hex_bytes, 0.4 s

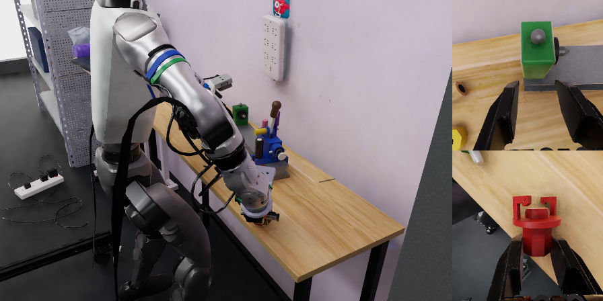R 74 568 711, 13 85 50, 97 0 -25, 26. L 8 503 1146, 67 70 23, 32 0 -95, 38. Camera 585, 0 48 88, 100 0 0

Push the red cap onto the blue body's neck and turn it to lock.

9A490377154F7EA4B6FFF800800800800800800841
